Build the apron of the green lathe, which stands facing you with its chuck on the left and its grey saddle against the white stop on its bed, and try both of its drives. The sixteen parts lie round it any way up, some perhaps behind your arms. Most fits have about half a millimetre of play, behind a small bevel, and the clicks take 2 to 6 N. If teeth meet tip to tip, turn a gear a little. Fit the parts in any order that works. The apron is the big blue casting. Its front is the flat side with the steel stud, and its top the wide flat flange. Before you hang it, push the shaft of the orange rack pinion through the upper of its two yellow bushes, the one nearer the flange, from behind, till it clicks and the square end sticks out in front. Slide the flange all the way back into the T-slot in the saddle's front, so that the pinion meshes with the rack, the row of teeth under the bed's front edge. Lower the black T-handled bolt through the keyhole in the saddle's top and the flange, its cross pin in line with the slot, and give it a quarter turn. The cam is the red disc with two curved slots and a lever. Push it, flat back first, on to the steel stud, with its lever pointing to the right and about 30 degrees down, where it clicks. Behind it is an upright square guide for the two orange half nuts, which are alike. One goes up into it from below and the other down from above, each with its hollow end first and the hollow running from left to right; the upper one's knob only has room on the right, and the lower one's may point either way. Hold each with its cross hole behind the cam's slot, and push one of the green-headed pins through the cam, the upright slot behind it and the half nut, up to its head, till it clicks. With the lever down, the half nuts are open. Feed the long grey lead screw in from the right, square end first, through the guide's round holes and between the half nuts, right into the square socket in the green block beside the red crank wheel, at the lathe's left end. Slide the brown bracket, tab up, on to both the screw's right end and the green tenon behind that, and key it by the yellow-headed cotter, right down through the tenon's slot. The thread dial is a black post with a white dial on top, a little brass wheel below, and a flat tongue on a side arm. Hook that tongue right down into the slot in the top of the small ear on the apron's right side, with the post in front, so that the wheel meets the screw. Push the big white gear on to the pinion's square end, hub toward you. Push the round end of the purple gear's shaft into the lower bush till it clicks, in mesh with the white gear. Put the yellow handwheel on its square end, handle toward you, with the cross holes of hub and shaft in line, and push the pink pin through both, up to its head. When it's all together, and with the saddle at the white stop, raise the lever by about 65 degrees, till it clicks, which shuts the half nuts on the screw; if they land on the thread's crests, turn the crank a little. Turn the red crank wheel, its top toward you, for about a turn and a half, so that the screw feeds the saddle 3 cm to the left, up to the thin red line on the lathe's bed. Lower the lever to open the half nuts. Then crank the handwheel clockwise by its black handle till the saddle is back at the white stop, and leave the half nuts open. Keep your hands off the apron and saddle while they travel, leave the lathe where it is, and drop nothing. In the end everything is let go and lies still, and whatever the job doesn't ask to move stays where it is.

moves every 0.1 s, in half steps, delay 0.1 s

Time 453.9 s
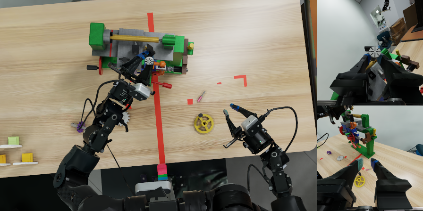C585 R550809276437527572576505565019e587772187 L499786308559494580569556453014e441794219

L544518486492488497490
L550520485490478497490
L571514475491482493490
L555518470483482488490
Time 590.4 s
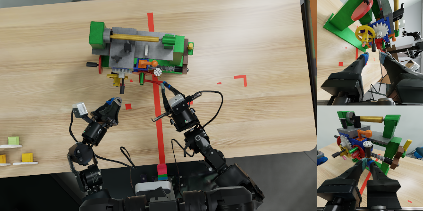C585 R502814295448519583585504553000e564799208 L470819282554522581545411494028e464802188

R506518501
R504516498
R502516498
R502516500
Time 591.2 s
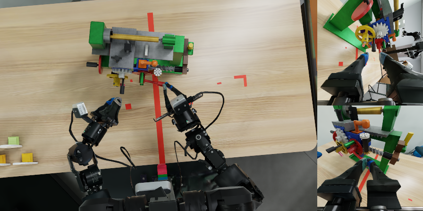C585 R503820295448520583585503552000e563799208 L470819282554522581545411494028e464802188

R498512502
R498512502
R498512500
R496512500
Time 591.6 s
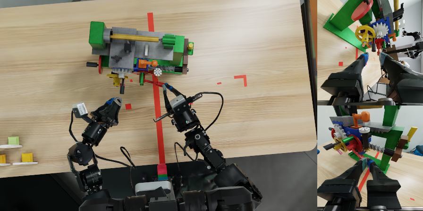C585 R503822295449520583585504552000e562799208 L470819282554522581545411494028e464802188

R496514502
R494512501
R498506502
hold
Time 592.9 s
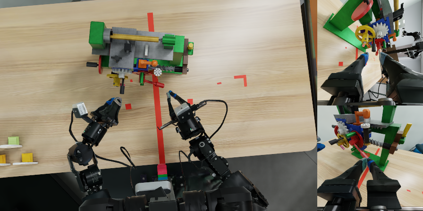C585 R507823288448522583585504552000e566797203 L470819282554522581545411494028e464802188

R511492487
R513492487
R513492489
R511492491
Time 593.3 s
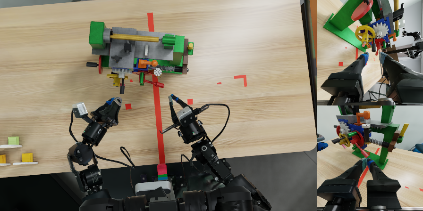C585 R509822285448522583585504552000e568796201 L470819282554522581545411494028e464802188

R509494495
R506496499
R506496503
R504496502
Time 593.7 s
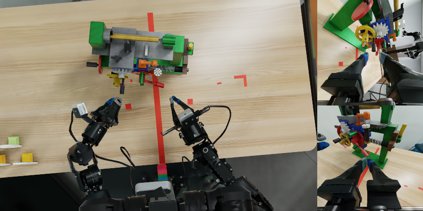C585 R509821285449521583585504552000e569795200 L470819282554522581545411494028e464802188

R504496502
R504496500
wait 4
L505500513
L510502521502502498500
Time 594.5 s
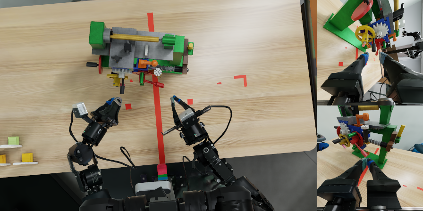C585 R510821285449521583586504552000e569795200 L470819282554522581545411494028e463802189

L512500523
L509502515e483500510
L509502513e481500506
L509506511
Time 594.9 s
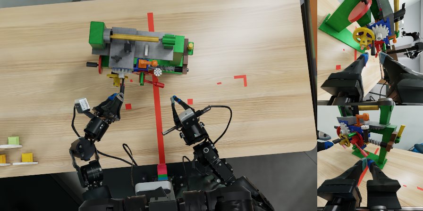C585 R510821285449521583586504552000e569795200 L472819286555521581545411493028e462802191

L507504511
L507502513
L507504513
L507502511
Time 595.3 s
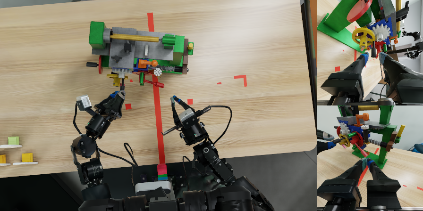C585 R510821285449521583586504552000e569795200 L473820287555521581545411493028e461802192

L505502507500500498471e489500505
L504500504500500498471e490500501
L502502500500502500484
L500502500500500500488
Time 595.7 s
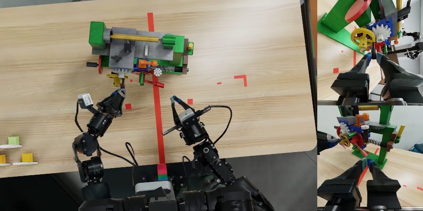C585 R510821285449521583586504552000e569795200 L474820289556521581544411492013e460802193

L500502500498500500488
L500502500498500500488
hold
hold
hold
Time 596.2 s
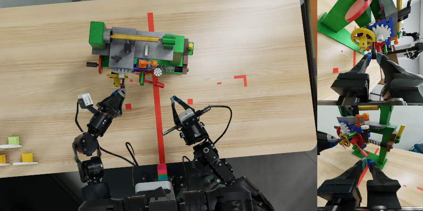C585 R510821285449521583586504552000e569795200 L474820289556520581544410493013e460802193

hold
L504506498
L509512495498502500490
L513518493
L511518493496502502490
L511520493
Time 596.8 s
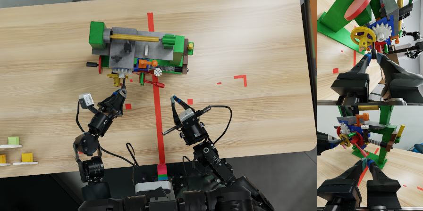C585 R510821285449521583586504552000e569795200 L475821289556521580545411492013e460802193

L511522495
L508518497e492498497
L508520497e490498497
L506520497
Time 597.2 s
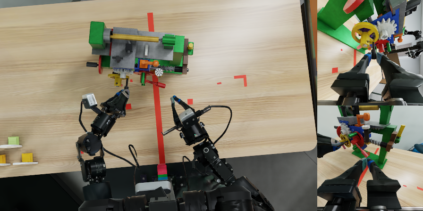C585 R510821285449521583586504552000e569795200 L477823288556521580544411492013e460802193

L506522499
L504524498
L500524500
L498526500496496500490
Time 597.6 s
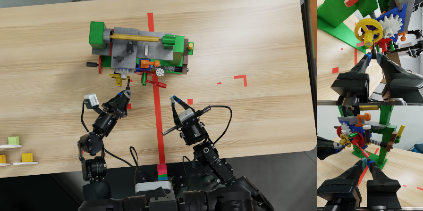C585 R510821285449521583586504552000e569795200 L478827288557521579545411492013e460802194

L494524499
L490520499498496500490e488498501
L488520499e484498502
L486520501
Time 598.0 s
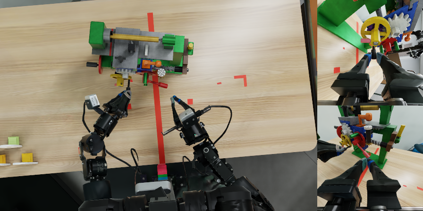C585 R510821285449521583586504552000e569795200 L477829288556521580544411492013e459802194

L484518502498496502490
L482516502
L482512502
L480510502500496500490
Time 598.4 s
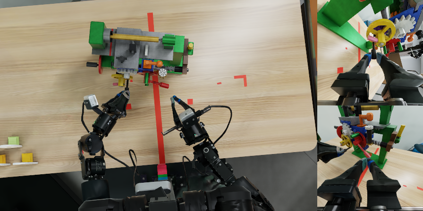C585 R510821285449521583586504552000e569795200 L476832289556521580545411492013e458802195

L478506504
L476504504
L473502505500496500490
L473498505
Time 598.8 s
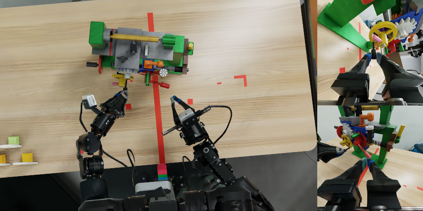C585 R510821285449521583586504552000e569795200 L475833289557521580545411492013e457802196

L473492505502494498490
L473486507504494498490
L477484508504496498490
L477482508
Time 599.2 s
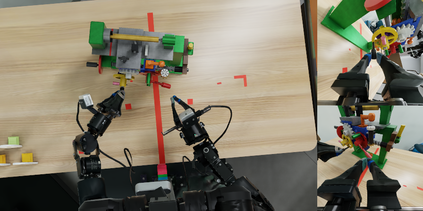C585 R510821285449521583586504552000e569795200 L472832289557521579544411493013e456802196

L477480508504496498490
L477476506504496500490e508502499
L483474504e512502499
L487474505504496498490
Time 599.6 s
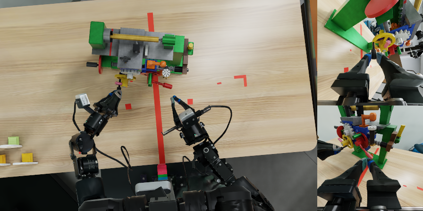C585 R510821285449521583586504552000e569795200 L469830289557522580545411493013e455802196

L494476503504498496490
L496474504504498496490
L498472502
L500472502
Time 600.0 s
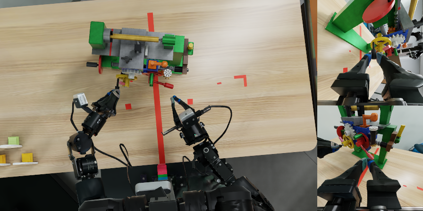C585 R510821285449521583586504552000e569795200 L469827289556522580544410494013e456802196

L500478502
L500484502e512502501
L500484502506500499490e512502501
L500486504506498499490
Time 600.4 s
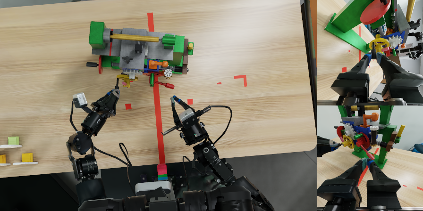C585 R510821285449521583586504552000e569795200 L469827289556522580544410494013e457802195

L500486504506500499490
L500486504506500499490
L500486504506500499490
L500488504506500499490
L502486502506500499490
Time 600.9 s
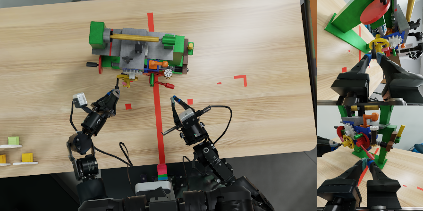C585 R510821285449521583586504552000e569795200 L469826289556522580544411494013e457802195

L506484503506498499490
L508482501
L508480501504502498490
L506482503504504498490
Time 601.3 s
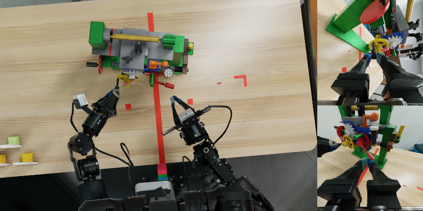C585 R510821285449521583586504552000e569795200 L469826289554523581545411495013e458802195

L506482503506504499490
L506480505506502497490
L506480505506502497490
L506482503506502497490
L506482503506502497490
L506482503506504499490
L506482503506504499490
L504488502504502498490
L502496502502500498490
L502494500
L504494500
L504494500502502498524
L504494500502502498524
L504496500502502500518
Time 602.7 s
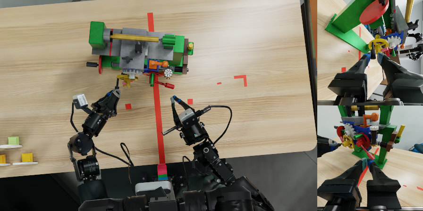C585 R510821285449521583586504552000e569795200 L469825289555521581544410494026e458802195

L500508498
L500510498
L500508498
L500508498
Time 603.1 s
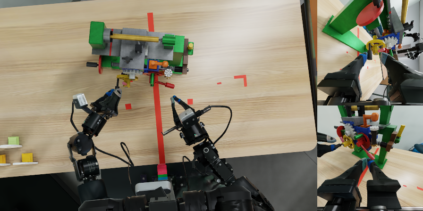C585 R510821285449521583586504552000e569795200 L469824289555520581544410492035e458802194

L490502481
L481496468
L477494466
L488500477
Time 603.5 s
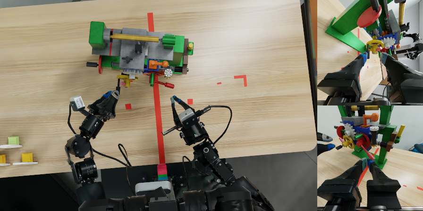C585 R510821285449521583586504552000e569795200 L466822286555519581544410492035e457802192

L490500481
L490498479e513500489
L488500479e515500489
L492500483
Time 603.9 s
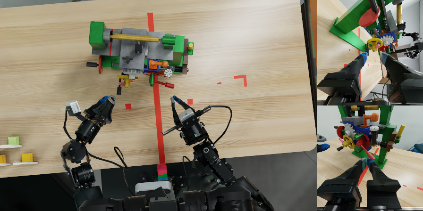C585 R510821285449521583586504552000e569795200 L464821283555520581544411492035e457801189

L494500483
L492500483
L492500483
L493502485
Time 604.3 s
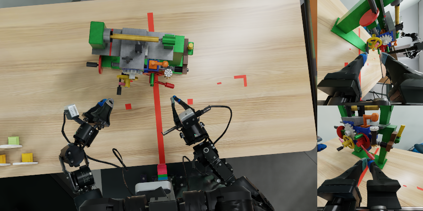C585 R510821285449521583586504552000e569795200 L463821281555519581544410492035e458801188

L497504492e510502499
L499504494e512502501
L500504496
L500504498
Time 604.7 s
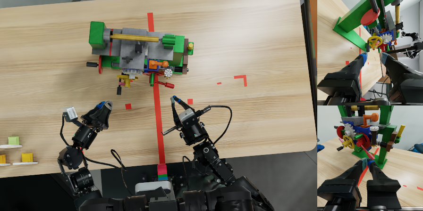C585 R510821285449521583586504552000e569795199 L462821279555520581544410493035e459801187

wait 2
R505498490500502500540
R510498481500502500540
R512496479500500500535
R507498489500500500515
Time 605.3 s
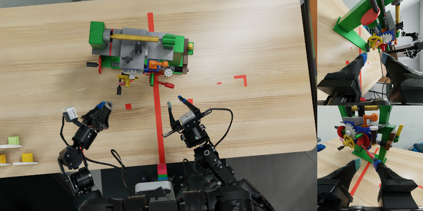C585 R511821282449521584586504551035e570794198 L463821279555520581544411493035e459801187

R507496491
R507496489
R507498487
R507498487
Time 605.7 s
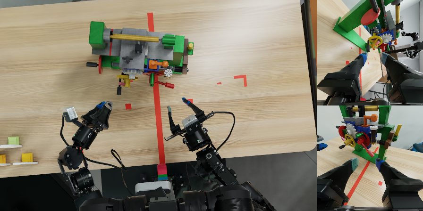C585 R512820280449521584586504551044e572793196 L462821279555520581544411493035e459801187

R507496487
R507498493
R502498498
hold
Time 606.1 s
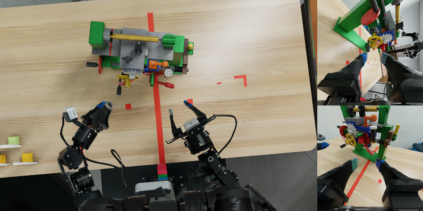C585 R513820278449521584586504551044e573791195 L462821279555520581544411493035e459801187

hold
hold
hold
hold
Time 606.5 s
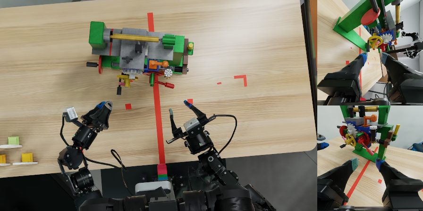C585 R513820278449521584586504551044e573791195 L462821279555520581544411493035e459801187

hold
hold
hold
hold
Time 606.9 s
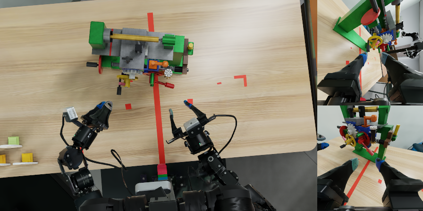C585 R513820278449521584586504551044e573791195 L462821279555520581544411493035e459801187

hold
hold
hold
hold
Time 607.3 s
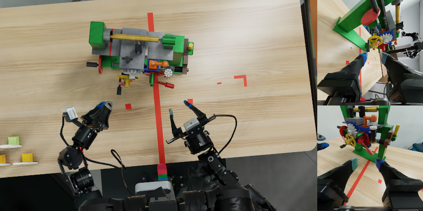C585 R513820278449521584586504551044e573791195 L462821279555520581544411493035e459801187

done
